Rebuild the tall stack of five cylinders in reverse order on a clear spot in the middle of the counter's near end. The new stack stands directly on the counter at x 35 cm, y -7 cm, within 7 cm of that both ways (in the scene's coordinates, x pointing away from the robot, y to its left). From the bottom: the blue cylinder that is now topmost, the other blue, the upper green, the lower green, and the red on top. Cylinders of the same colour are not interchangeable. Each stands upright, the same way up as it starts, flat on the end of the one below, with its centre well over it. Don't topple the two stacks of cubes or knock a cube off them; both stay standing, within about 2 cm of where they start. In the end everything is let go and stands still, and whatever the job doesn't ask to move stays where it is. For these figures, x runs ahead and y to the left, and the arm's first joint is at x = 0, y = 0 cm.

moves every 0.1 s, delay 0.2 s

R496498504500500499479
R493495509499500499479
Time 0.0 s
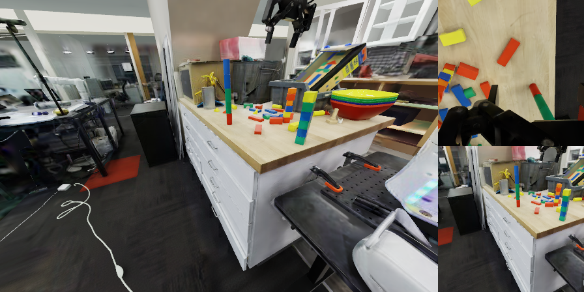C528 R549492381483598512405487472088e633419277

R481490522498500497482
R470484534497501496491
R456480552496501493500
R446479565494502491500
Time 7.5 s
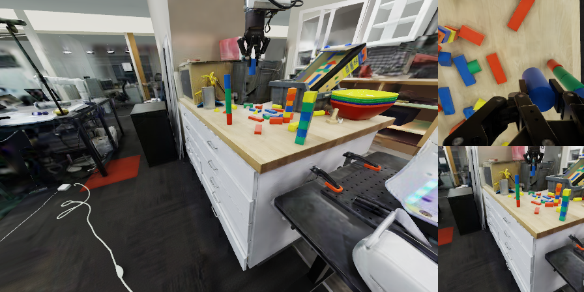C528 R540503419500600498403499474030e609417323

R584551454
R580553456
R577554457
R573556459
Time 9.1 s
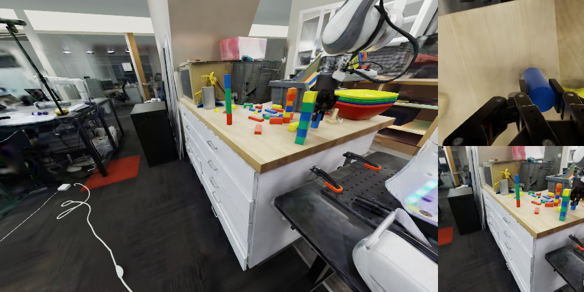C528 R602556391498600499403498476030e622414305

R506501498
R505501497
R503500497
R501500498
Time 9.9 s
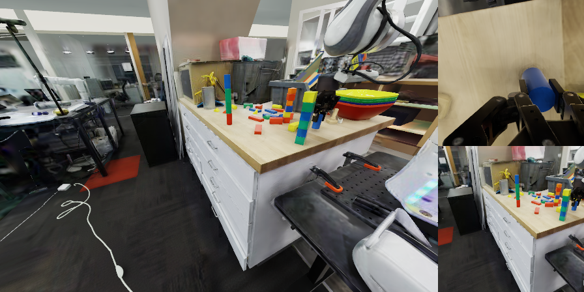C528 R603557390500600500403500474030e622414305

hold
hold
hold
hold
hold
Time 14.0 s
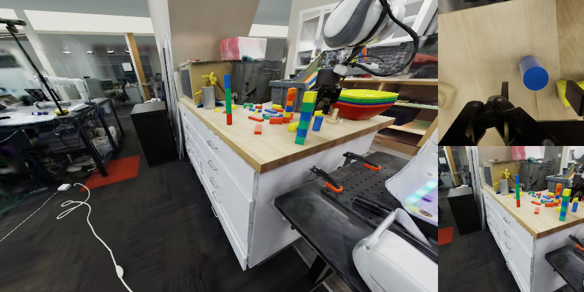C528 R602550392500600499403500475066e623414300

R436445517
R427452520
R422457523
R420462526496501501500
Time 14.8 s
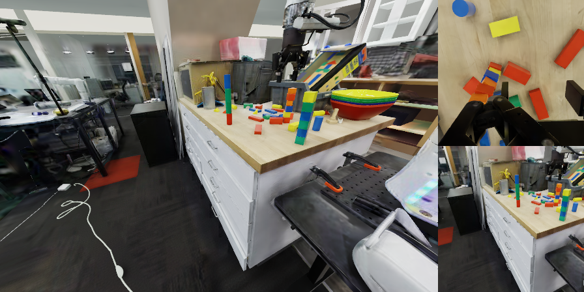C528 R566517405501600504403502475066e619414301

R421463531496500500500
R424463531496500500500
R430467530497500499500
R435470530
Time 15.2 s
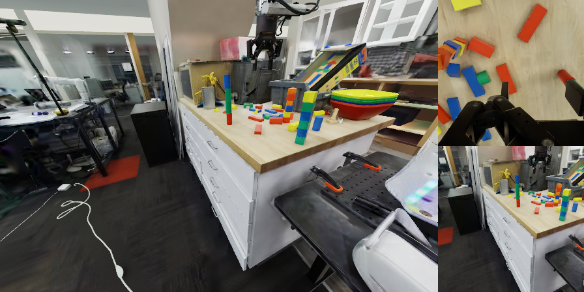C528 R543505414499600502403499475066e612415315

R442478528
R446483526
R453494522
R458503519
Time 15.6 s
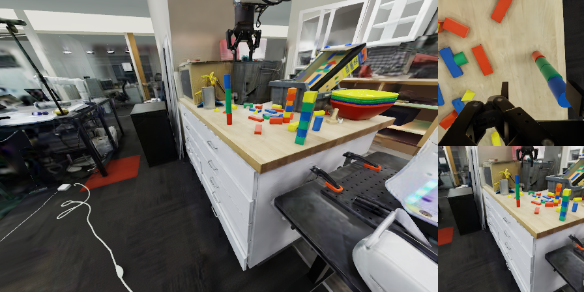C528 R525497421498600501403499475066e604419329

R467518515
R474530511
R483537507
R488538505
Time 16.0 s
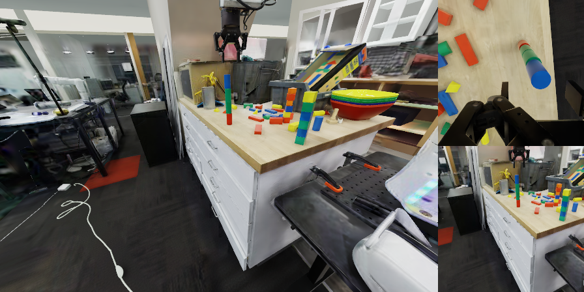C528 R513499426499600500403499476066e597425338

R493532503
R496526501
R499518498
R500513497
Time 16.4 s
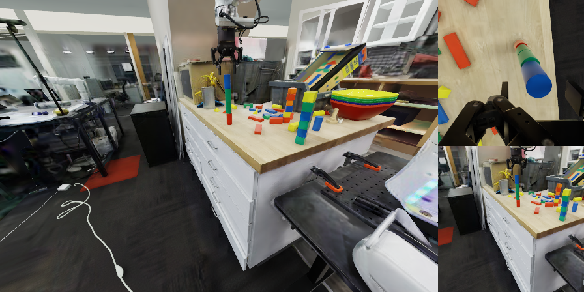C528 R510510429500600499403499476066e594429343

R501507496
R501503496
R501501496
R501500496
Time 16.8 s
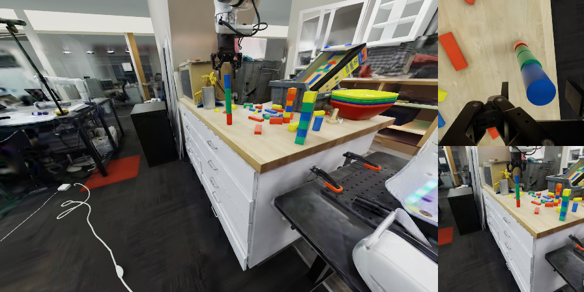C528 R509514429499600498403499476066e593429344

R501500496
R501500496
R502500496
R502499497
R503498497
R503497498
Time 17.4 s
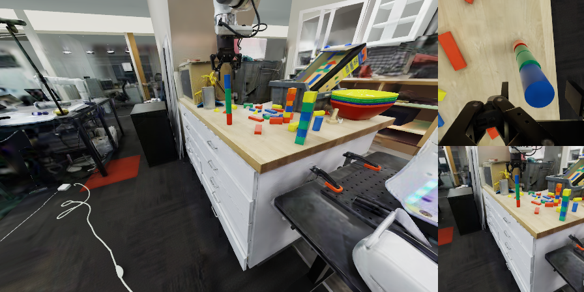C528 R509515429500600499403499475066e593429344

R502498499
hold
hold
hold
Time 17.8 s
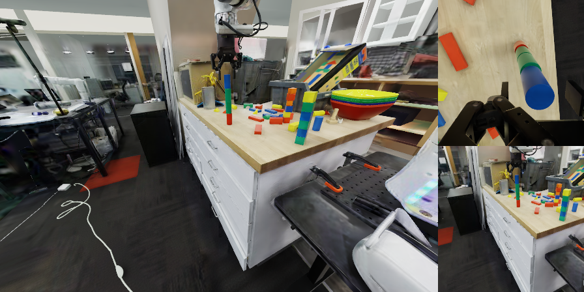C528 R509514428500600500403500475066e594429343

R500501502
hold
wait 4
R499501501500500500460
R499500501500500500460
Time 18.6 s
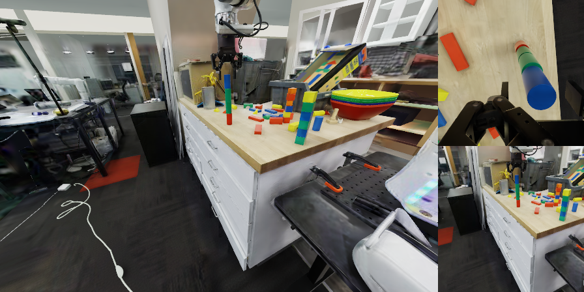C528 R510514428500600500403500475066e594428343

R499500501500500500460
R499500501500500500460
R499499500500500500460
R499499501500500500465
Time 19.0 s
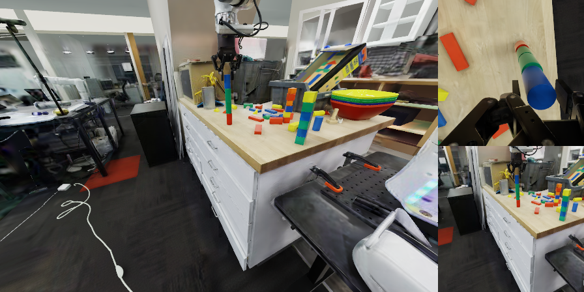C528 R510514428500600500403500475040e594428343

R500493500500500500470
R501488500500500500470
R509484496500500500470
R518482492
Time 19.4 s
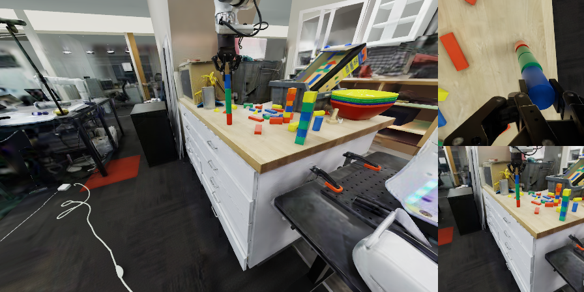C528 R510514428500600500403500475030e594428343

R538486483
R556493474
R575504464
R585511457
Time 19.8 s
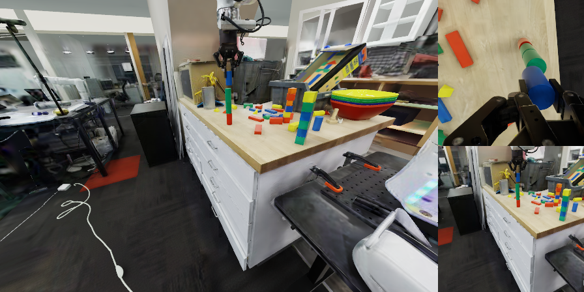C528 R514511428500600502403501476030e596426340

R591518453
R593521450
R592524449
R590525449500498503490
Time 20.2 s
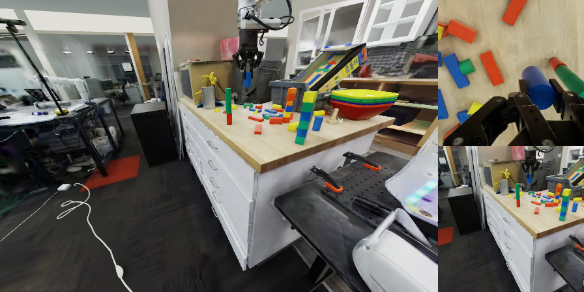C528 R536514421502600500403502476030e606419328

R588527449500498503490
R586527451500499503490
R584528452501499503490
R582529454501499503490
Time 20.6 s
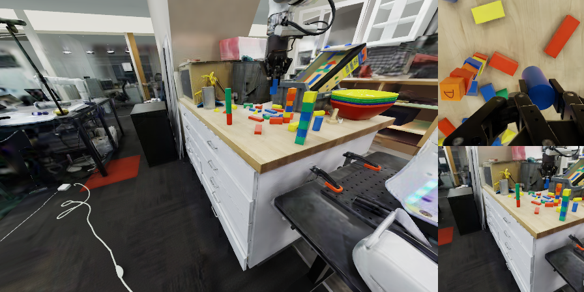C528 R563522410503600499403502476030e615414312

R576529456501499503490
R571528459502498503490
R559525466502498503490
R550523472502498502490
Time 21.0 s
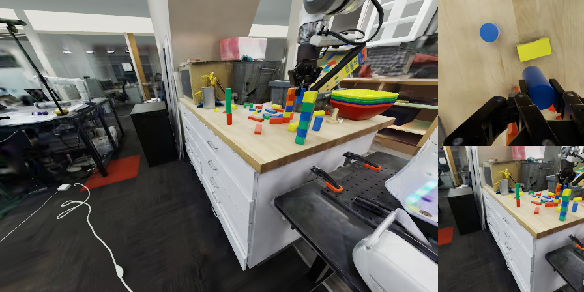C528 R587532399502600498403501477030e622414299

R533518481503498501490
R521514488503498500490
R511508493502497500490
R507503496502497500490
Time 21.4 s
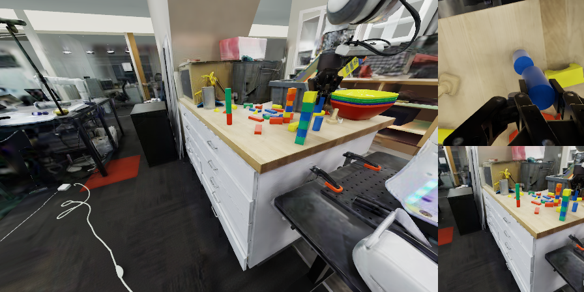C528 R601540391500600498403499477030e625415292

R505499498
R505498499
R505498499
R505498498
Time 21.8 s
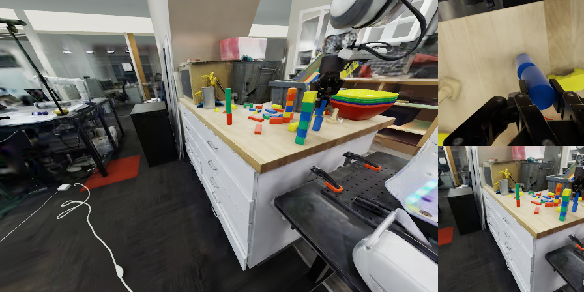C528 R602542390500600499403500477030e625415291

R505498498
R504498498
R502499499
hold
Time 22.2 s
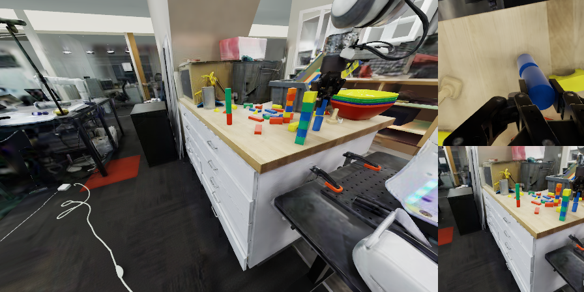C528 R603541390500600500403500475030e626415290

hold
hold
hold
hold
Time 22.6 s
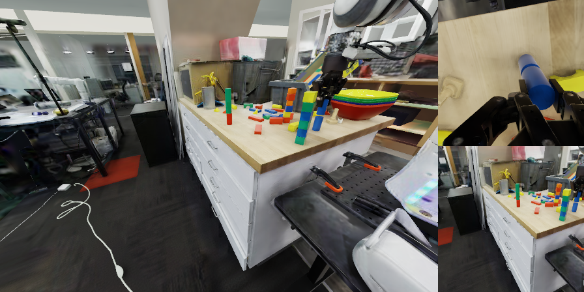C528 R603541390500600500403500475030e626415289

R499503501
R499506501
R499507500
R499507500
R500507501
R499506501
R499505502
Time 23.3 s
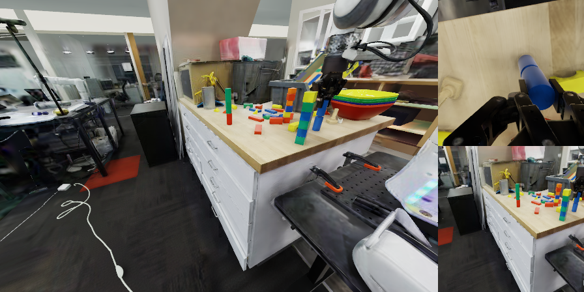C528 R603542390500600501403500475030e626415289

R499505502
R499505502
R499505501
R500504501
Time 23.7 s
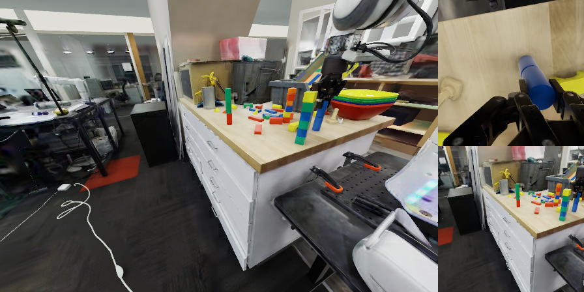C528 R603543390500600501403500475030e626415290

R499504501
R499504501499501500537
R499504501499501500537
R499504501499501500537
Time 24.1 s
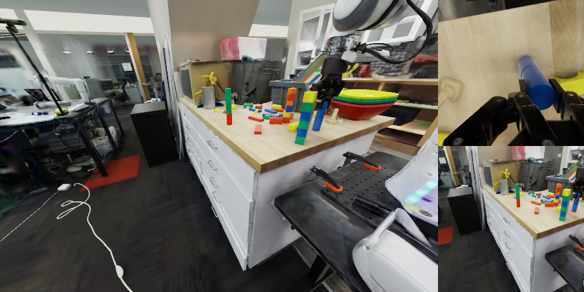C528 R603543390500600501403500475030e625415290

R499503501499501500529
R499501502499501500520
R499500502499501500511
R499498502
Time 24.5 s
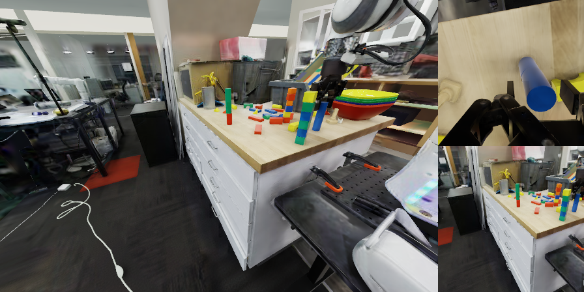C528 R603544389500600500403500475060e625415291

R499498502
R499498502
hold
hold
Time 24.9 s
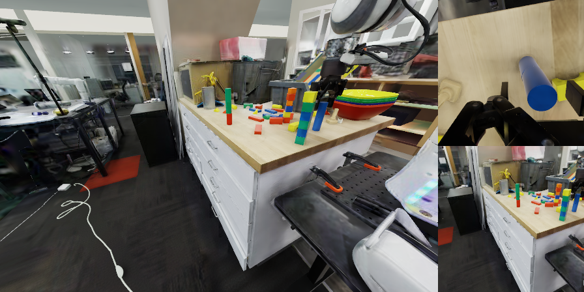C528 R603544390500600500403500475067e625415292

hold
R500500498
R500500498
R500499498
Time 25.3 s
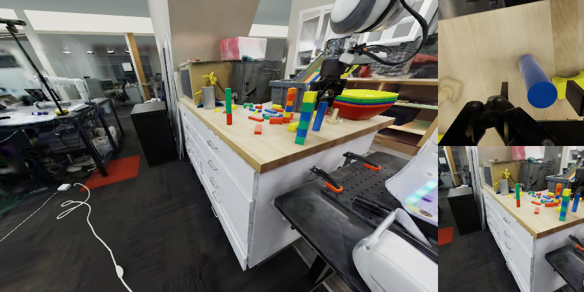C528 R603544390500600500403500475067e625415292

hold
hold
hold
hold
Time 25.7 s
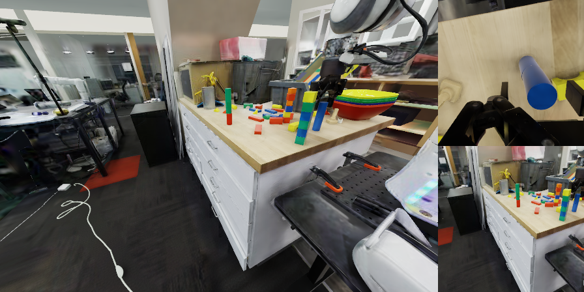C528 R603544390500600499403500475067e625415292

R499494499
R499489499
R497473500
R496460501
R486451505
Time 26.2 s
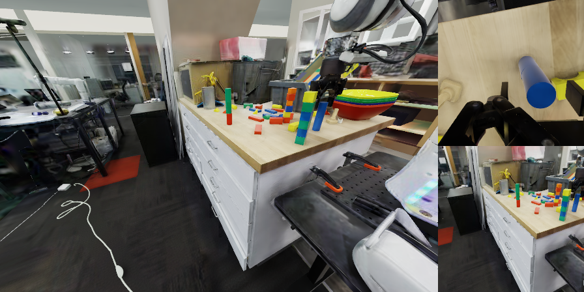C528 R603543390500600498403500475067e625415292

R478448508
R459453514
R443459519
R428467524
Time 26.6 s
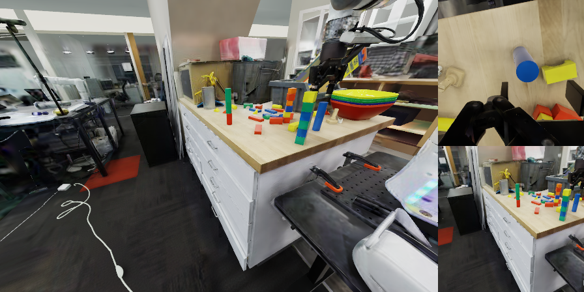C528 R599530392500600499403500476067e625416287

R420474529
R417480534
R416484537
R415485539
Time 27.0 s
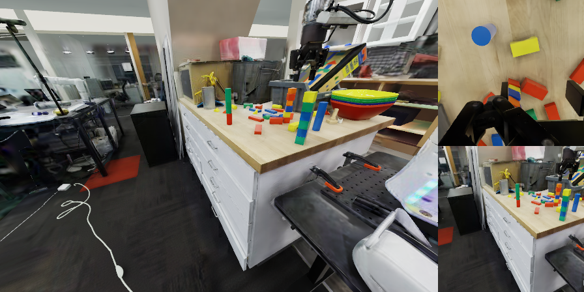C528 R580517398500600502403500475067e623415291

R415485540
R415485540
R416484541
R421487541
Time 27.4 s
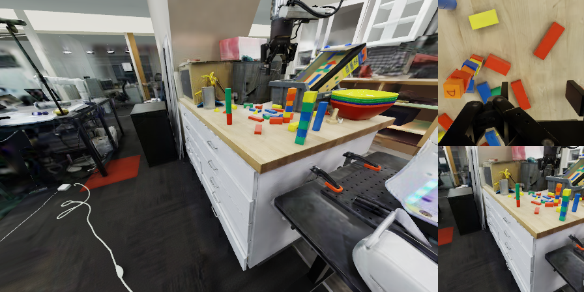C528 R554511407499600501403499475067e616414306

R426490542
R433497540
R438503538
R448515534
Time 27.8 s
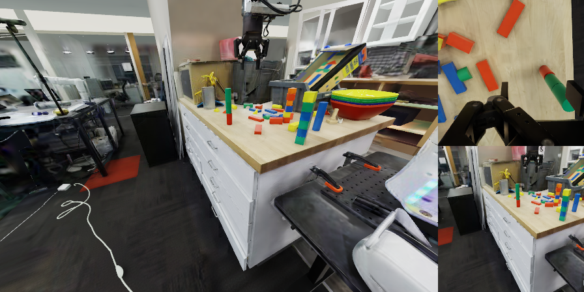C528 R531505415497600499403497475067e607417323

R455524530501500497500
R467537524501500497500
R476546519501500497500
R485548516502500497500
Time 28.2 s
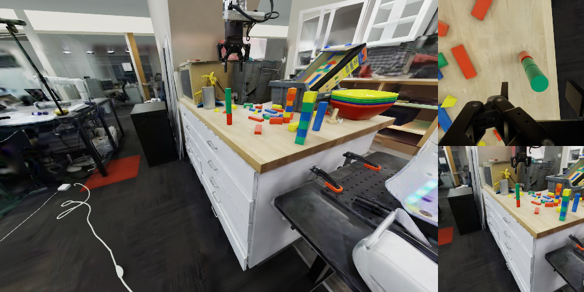C528 R515508422498600498403497475067e599423336

R490546514503500498500
R494538512504500499500
R497532510504500499500
R500524507505499498500
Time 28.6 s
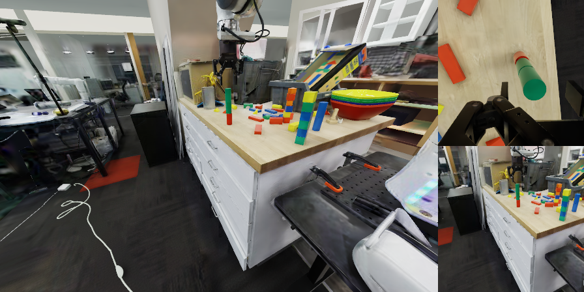C528 R510521425499600496403498476067e595428343

R502519506505499498500
R503513505505499498500
R503509504504499498500
R503508504504500498500
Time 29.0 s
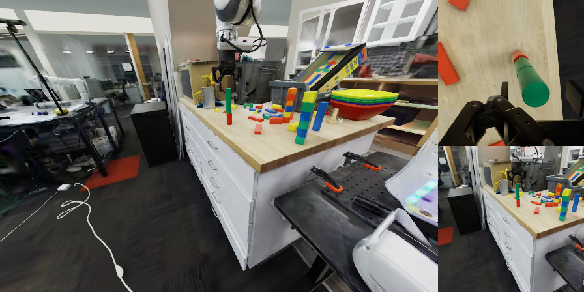C528 R509527426498600496403497476067e593430346

R503507504504500498500
R503507504504500498500
R503507504504499498500
R503507503504499498500
R503505502503500499500
